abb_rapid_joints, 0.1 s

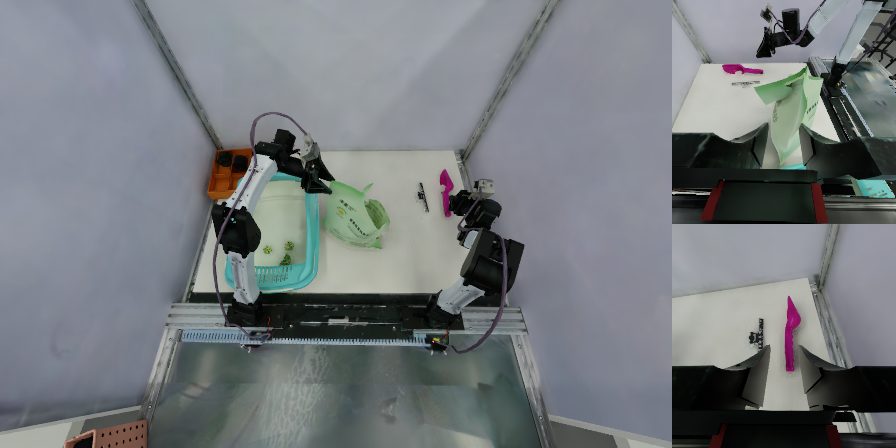R joints -27 95 37 45 -26 1, 422 -440 128, 98 -2 -20, -4 -99 -12, 44. L joints -15 119 118 -68 78 64, 374 41 277, -18 -96 -20, -98 16 8, 50. Camera -162 -7 970, 49 3 -87, 2 -100 -3
T_ROB_R: MoveAbsJ [-27.0,94.8,37.1,44.7,-25.9,0.7], vmax, fine, tool0;
T_ROB_R: g_MoveTo 44.1;
T_ROB_L: MoveAbsJ [-15.2,118.6,117.9,-67.8,77.7,63.5], vmax, fine, tool0;
T_ROB_L: g_MoveTo 50.2;

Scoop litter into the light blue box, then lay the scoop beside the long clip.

T_ROB_R: g_MoveTo 43.7;
T_ROB_L: MoveAbsJ [-9.2,112.8,121.0,-69.6,77.5,56.7], vmax, fine, tool0;
T_ROB_L: g_MoveTo 50.7;
